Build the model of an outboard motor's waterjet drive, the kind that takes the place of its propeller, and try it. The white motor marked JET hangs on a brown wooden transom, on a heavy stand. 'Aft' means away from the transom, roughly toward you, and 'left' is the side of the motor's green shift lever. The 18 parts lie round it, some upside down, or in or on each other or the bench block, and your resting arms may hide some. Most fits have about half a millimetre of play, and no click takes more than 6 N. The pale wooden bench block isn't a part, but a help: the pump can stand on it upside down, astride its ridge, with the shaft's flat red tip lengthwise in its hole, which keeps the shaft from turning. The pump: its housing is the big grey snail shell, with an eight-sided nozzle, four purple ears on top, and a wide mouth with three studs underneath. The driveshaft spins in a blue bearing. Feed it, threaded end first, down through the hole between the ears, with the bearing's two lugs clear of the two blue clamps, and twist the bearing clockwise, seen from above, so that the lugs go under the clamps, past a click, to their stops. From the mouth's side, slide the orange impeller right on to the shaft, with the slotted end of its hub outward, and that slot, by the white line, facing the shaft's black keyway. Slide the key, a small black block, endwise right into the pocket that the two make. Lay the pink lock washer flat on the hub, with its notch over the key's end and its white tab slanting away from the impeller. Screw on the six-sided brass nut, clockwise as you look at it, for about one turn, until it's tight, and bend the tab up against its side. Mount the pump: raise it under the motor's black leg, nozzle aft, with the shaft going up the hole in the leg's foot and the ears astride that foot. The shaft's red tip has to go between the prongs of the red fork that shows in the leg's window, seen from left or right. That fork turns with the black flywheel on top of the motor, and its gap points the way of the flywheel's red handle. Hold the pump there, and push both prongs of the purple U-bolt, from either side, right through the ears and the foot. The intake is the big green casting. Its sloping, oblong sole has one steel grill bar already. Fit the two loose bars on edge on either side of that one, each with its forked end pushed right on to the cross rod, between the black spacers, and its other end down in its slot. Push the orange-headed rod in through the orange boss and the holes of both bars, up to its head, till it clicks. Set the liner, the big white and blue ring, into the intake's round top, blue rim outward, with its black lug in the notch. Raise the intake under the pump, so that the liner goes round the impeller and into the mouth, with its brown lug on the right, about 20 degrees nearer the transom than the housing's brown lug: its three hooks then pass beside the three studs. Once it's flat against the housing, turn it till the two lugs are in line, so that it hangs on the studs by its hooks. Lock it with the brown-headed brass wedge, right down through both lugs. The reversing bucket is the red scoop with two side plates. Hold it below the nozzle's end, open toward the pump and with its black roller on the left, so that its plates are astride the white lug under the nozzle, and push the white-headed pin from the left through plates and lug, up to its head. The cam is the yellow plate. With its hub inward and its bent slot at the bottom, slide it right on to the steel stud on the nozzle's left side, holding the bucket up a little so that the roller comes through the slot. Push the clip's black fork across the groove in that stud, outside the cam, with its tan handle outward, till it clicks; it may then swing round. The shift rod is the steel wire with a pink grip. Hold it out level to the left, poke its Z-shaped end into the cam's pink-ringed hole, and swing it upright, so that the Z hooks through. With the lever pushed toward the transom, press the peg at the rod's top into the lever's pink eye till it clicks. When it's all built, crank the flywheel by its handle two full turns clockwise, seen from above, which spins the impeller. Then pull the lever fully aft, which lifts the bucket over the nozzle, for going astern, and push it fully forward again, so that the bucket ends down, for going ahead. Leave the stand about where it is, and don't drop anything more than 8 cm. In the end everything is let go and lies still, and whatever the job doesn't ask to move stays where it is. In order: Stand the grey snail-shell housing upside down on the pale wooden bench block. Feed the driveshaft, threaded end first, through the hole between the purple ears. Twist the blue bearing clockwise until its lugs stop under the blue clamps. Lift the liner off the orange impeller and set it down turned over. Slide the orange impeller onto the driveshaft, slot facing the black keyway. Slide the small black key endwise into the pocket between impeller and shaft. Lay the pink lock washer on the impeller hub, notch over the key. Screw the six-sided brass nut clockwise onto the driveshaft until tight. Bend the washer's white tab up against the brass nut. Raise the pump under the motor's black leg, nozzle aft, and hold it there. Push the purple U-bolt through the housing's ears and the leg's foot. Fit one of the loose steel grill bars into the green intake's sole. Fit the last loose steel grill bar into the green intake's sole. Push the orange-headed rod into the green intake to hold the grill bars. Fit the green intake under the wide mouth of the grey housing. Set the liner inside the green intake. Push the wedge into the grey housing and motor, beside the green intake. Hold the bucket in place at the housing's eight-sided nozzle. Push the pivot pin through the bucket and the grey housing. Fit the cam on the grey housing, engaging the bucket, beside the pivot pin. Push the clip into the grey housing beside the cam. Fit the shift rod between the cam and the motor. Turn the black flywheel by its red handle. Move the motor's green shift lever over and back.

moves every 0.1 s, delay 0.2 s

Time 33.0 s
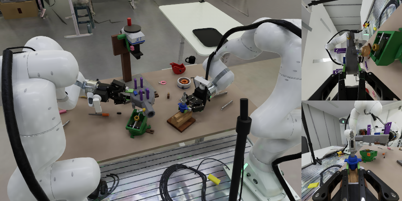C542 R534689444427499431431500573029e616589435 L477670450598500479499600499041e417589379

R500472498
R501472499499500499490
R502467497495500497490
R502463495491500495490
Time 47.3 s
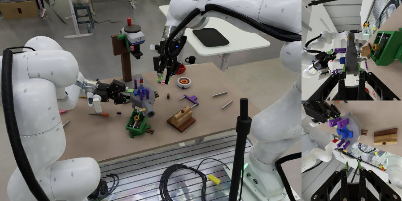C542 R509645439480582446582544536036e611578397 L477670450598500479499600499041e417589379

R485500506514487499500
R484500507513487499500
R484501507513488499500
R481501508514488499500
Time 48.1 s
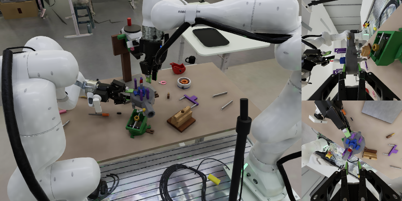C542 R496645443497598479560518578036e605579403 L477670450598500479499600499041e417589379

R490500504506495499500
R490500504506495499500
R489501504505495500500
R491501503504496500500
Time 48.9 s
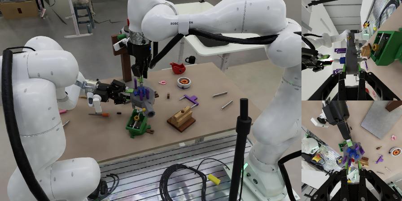C542 R487647447500600497546502589036e600582409 L477670450598500479499600499041e417589379

R495500501
R498500500
hold
hold
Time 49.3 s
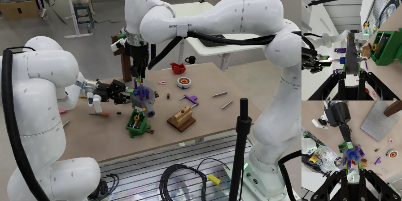C542 R485647448500600501543499590036e599582410 L477670450598500479499600499041e417589379

R500502500
R500505500
R500511500
R500515501
R500517501
R501516501
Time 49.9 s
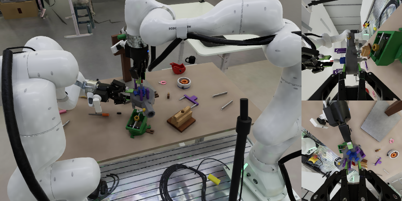C542 R485650448500600500543499590036e599582410 L477670450598500479499600499041e417589379

R501510500
R501508500500500501500
R501507500
R501509500
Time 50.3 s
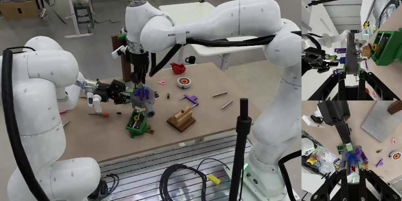C542 R485655448500600500543500590036e599582410 L477670450598500479499600499041e417589379

R500507500
R500506500
R500507500
R500508500
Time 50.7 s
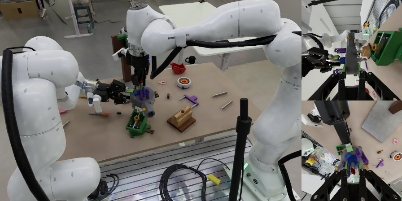C542 R486658448500600501543500590036e599582410 L477670450598500479499600499041e417589379

R499505500
R499503500
hold
hold
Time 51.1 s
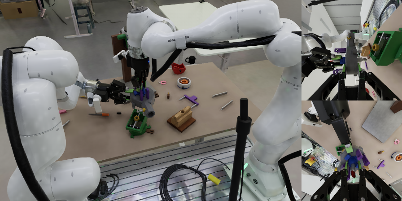C542 R486661448500600500543500590036e599582410 L477670450598500479499600499041e417589379

R500501500500499501463
R500501500500499501463
R501500500500500500466
R501500499500500500472
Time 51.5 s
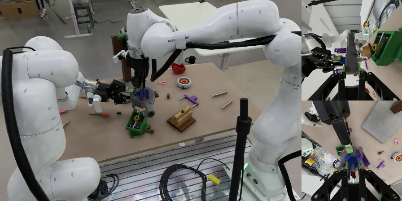C542 R485661448499600500543500590031e599582410 L477670450598500479499600499041e417589379

R501500499500500500472
R501500500500500500472
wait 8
R500500500500502500490
R500500500500504500490
R499500500500509500490
R499500500500513500490
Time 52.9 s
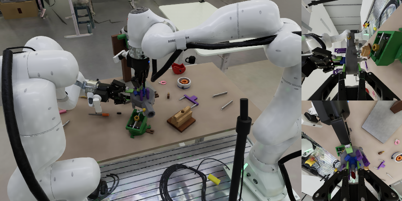C542 R486661448499600500544500590028e599582410 L477670450598500479499600499041e417589379

R499500500500516500490
R500500499500518500490
R500500499500519500490
R500500499500519500490
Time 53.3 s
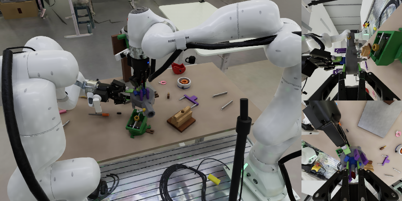C542 R485661448499600501562500579028e599582409 L477670450598500479499600499041e417589379

R500500500500519500490
R500500500500519500490
R500500499500519500490
R500500499500519500490
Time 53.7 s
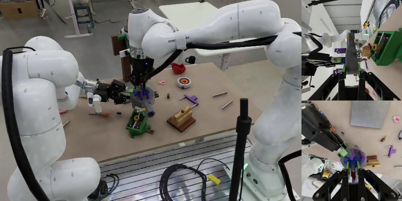C542 R486661448499600501581501558028e599582409 L477670450598500479499600499041e417589379

R500500499499519500490
R499500500499519500490
R499500500500519500490
R500500499500518499490
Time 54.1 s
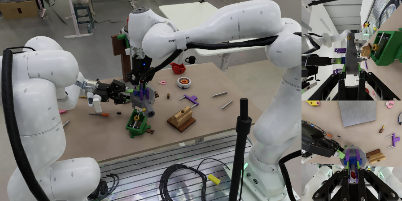C542 R486661448499600500594501533028e600582408 L477670450598500479499600499041e417589379

R500500499500518499490
R500500500500519500490
R499500500500519500490
R499500499500519500490
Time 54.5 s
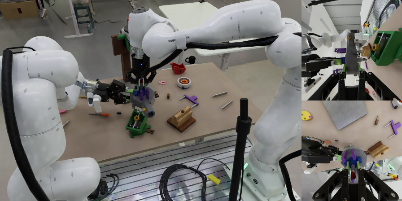C542 R486661448499600500600501506028e600581408 L477670450598500479499600499041e417589379

R499500499500519500490
R500500499500519500490
R500500499500518500490
R499500499500517500490
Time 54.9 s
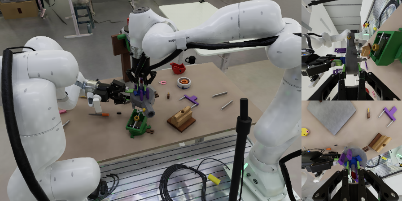C542 R486661448499600500597501477028e600581408 L477670450598500479499600499041e417589379

R499500500500512500490
R499500500500508500490
R499500500500504500490
hold
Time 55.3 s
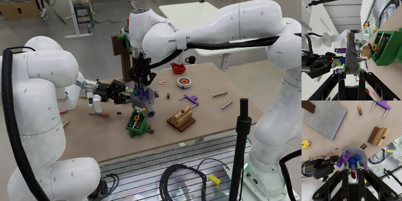C542 R486661448499600500590501457028e600581407 L477670450598500479499600499041e417589379

hold
hold
R499500500500501500514
R499500500500500500509
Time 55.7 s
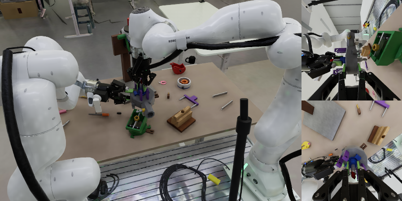C542 R486661448499600500590501456028e600581407 L477670450598500479499600499041e417589379

R499500500500500500509
R499500500
hold
hold
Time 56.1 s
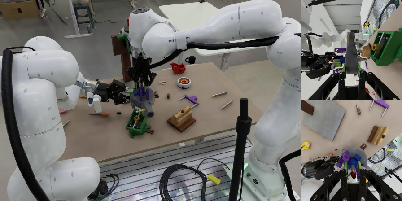C542 R486661448499600500589501455038e600581407 L477670450598500479499600499041e417589379

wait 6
R500495500
R501490500
R501479499
R502472498
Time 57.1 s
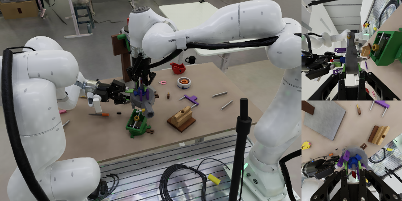C542 R486660448499600500589501455037e600581407 L477670450598500479499600499041e417589379

R502466498
R502467498
R507473499498499501500
R513479500497498502500
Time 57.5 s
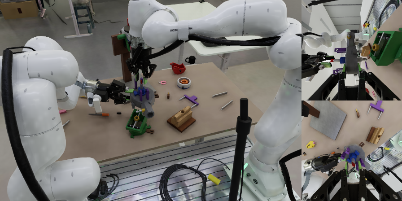C542 R486648448499600501589501455037e600581406 L477670450598500479499600499041e417589379

R526492503495496504500
R534502503493495506500
R529508503494497505500
R527509502495497506500 L501499500501500502490
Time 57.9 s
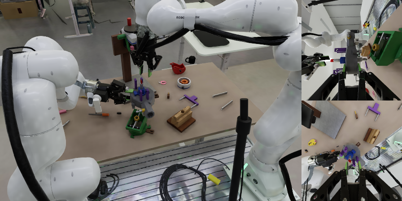C542 R493641449496600495591502458037e604579402 L477670450598500479499600499041e417589378

R528510501494495506500 L502498500502500504490
R534511505493495507500 L502496499502500505490
R532511504493496506500 L502495498502500507490
R530513502494496506500 L503494499504500509490
